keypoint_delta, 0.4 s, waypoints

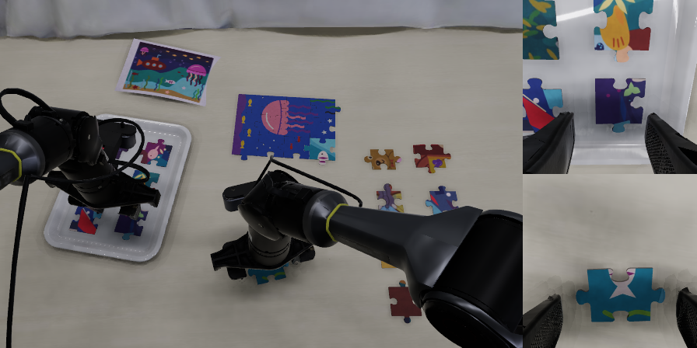R 10 728 231, -1 100 0, 97 1 26, 75. L -225 698 311, 2 100 2, 98 -1 -21, 52. Camera 754, 0 88 47, 100 0 0

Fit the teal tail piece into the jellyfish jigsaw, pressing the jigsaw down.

R501502498495500499504500501 L500500500495500500504499499
